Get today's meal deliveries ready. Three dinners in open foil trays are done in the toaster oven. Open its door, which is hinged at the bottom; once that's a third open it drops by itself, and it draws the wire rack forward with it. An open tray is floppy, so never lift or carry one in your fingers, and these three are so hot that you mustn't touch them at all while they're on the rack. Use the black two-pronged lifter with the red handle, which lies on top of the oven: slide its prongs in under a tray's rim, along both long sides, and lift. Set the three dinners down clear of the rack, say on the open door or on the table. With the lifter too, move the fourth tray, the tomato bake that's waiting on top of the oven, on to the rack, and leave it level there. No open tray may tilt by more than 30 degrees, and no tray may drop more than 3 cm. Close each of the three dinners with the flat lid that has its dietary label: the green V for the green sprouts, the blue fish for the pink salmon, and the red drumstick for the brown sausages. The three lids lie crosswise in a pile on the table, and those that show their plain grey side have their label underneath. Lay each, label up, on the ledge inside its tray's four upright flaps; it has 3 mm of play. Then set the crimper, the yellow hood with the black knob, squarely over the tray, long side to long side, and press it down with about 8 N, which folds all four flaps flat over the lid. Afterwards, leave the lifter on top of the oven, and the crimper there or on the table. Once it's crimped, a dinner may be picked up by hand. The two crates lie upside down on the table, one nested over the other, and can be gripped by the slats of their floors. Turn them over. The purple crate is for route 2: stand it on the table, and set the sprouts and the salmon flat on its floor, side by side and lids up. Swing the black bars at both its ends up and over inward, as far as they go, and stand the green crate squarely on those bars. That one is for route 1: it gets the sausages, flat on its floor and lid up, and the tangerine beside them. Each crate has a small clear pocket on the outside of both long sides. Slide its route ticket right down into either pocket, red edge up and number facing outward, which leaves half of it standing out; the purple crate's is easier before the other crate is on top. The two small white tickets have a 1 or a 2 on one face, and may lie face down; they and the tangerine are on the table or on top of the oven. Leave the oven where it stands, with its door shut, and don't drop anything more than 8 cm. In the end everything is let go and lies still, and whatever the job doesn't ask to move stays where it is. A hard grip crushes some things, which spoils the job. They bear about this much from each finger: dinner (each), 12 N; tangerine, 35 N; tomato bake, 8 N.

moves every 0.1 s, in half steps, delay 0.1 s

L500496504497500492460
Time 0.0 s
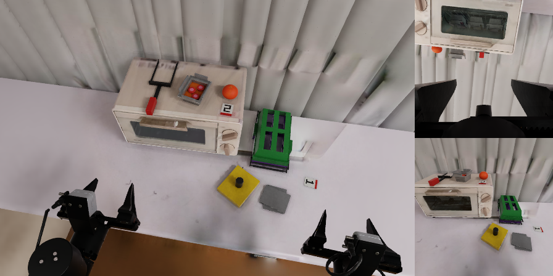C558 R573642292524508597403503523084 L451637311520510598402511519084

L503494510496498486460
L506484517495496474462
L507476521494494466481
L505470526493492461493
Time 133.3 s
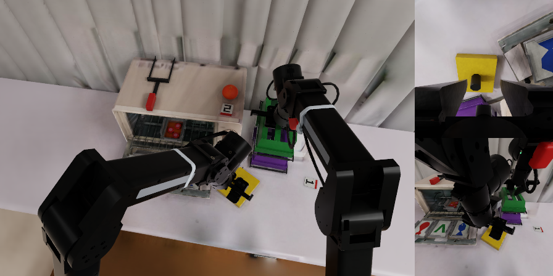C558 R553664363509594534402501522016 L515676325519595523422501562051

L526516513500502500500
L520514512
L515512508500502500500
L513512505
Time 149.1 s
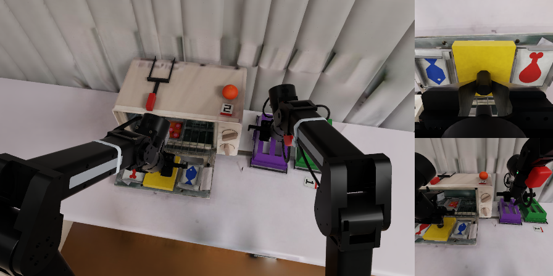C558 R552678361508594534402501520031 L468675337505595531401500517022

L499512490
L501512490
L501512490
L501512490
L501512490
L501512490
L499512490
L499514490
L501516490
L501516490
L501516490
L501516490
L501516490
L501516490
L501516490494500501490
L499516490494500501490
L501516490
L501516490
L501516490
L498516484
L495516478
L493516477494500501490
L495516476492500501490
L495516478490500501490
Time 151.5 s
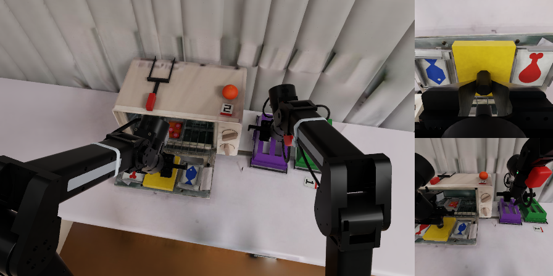C558 R552678361508594534402501520031 L468675337506594533401500517022

L496516480490500501490
L496516482492500501490
L496516482492500501490
L496516480490500501490
L495516478490500501490
L496516480490500501490
L496516480490500501490
L496514482492500501490
L499500490
L502484498496500500490
L502464500
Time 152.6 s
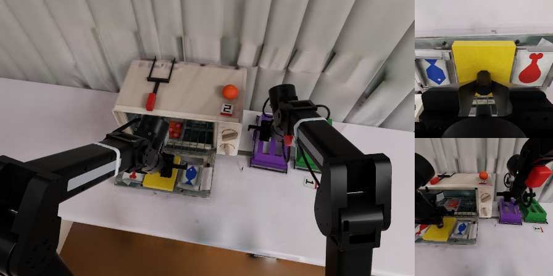C558 R552678361508594534402501520031 L468675337505595532401500517022

L503446506502500500490
L473434511
L443434513
L431464510502498502490
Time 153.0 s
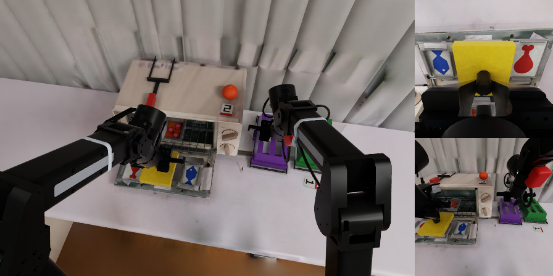C558 R552678361508594534402501520031 L465666337506595531401501517022

L443492509
L461506507
L467502510
L475500511
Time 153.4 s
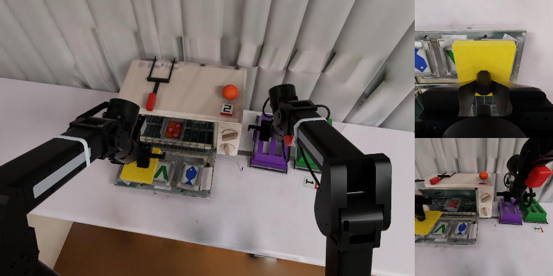C558 R552678361508594534402501520031 L454665338505595530401500515022

L483502510
L489504509
L491506509
L491506509
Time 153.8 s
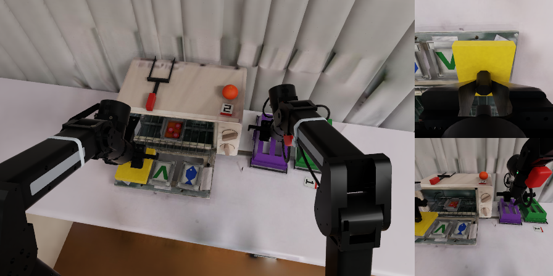C558 R552678361508594534402501520031 L450666338505595530401500516022

L491506509
L491506509
L493502509
L497496508
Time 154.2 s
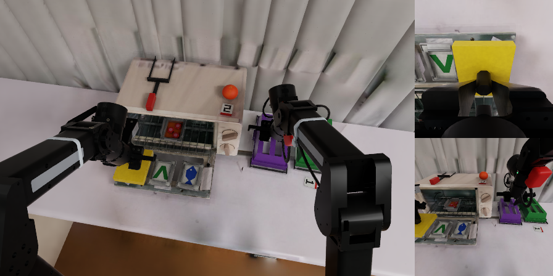C558 R552678361508594534402501520031 L449669339505595530401500516022

L501494508
L501494508
L501494508
L501494508
L501494506
L500496504
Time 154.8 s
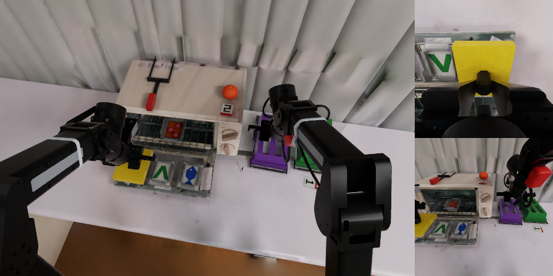C558 R552678361508594534402501520031 L448669339505595531401500516022

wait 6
L500508500
L500518500
L498526498
L498530496496500502490
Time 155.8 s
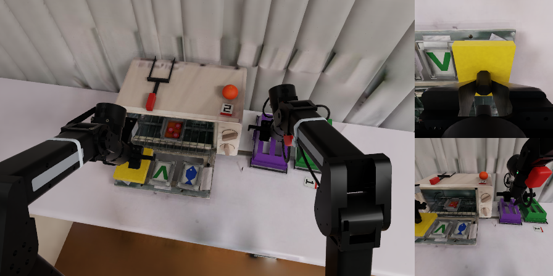C558 R552678361508594534402501520031 L448670340505595532401500516022

L500520498
L500518496
L499520494
L499522492496500500490
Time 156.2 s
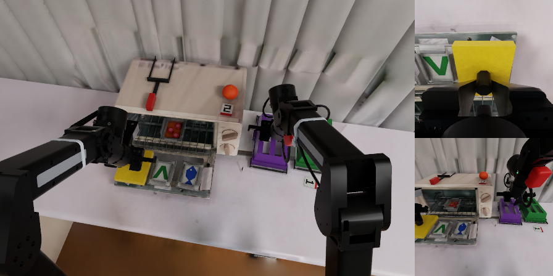C558 R552678361508594534402501520031 L448672340505594532401500516022

L499524490492500501490
L498526486492500501490
L498526486492500501490
L499518490
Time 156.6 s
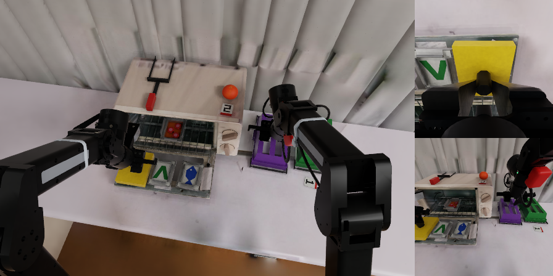C558 R552678361508594534402501520031 L448675340505595531401500516022

L499516490
L499516490
L499516490
L499516490
L499516488
L499516488
L499516488
L499516488
L499516488
L499516490
L499498492498500500490
L500478496500500500490
L507456489
L512440484502502500490
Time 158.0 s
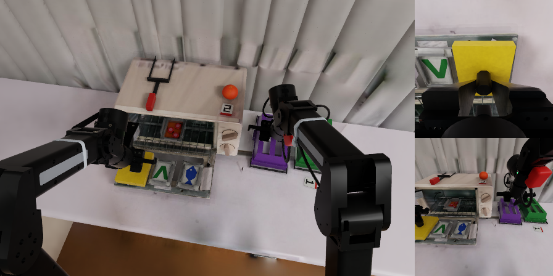C558 R552678361508594534402501520031 L448672340505595532401500516022

L529458458498504500490
L539480441496506500490
L544494430494506501490
L527496454
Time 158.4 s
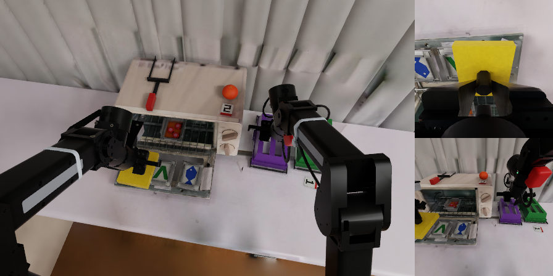C558 R552678361508594534402501520031 L456664331508594533402501522022

L527500456496502502490
L534504446496504502490
L545504434496506502490
L529504454
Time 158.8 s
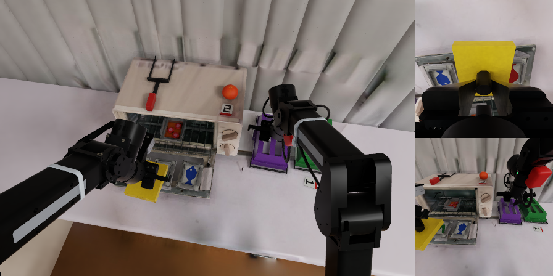C558 R552678361508594534402501520031 L462664324509595531403500526022

L525512457498502502490
L530520448498502502490
L541522441498504500490
L528514462
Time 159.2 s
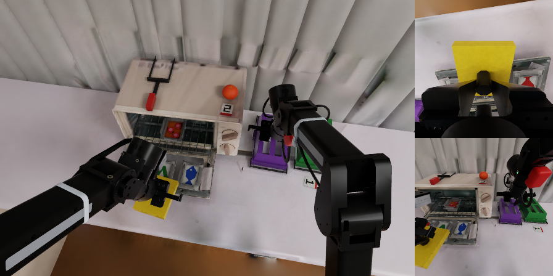C558 R552678361508594534402501520031 L469666314510595530405501530022

L524526467500500502490
L526540463502502502490
L531548456500504502490
L517550478
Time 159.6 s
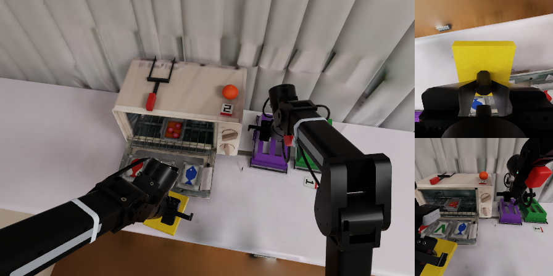C558 R552678361508594534402501520031 L475672306511595528406501534022

L505552495
L498546502
L500538502
L500526502
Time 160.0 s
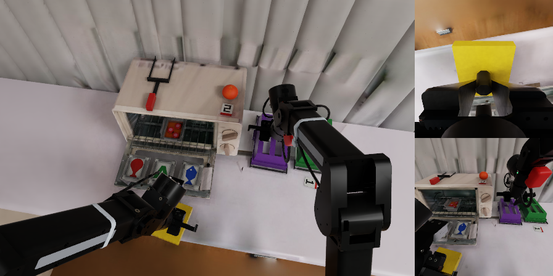C558 R552678361508594534402501520031 L477681303511595528406501534022

L498522502
L498520502
L496520500
L496518500
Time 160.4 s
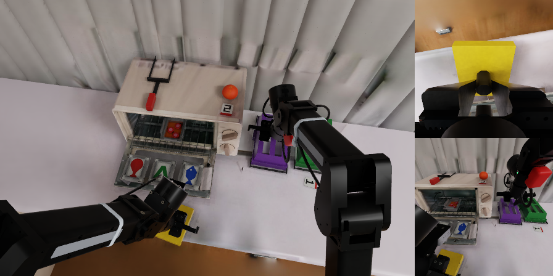C558 R552678361508594534402501520031 L477685303511595529406501534022

L494516501
L494516501
L494516501
L494510499
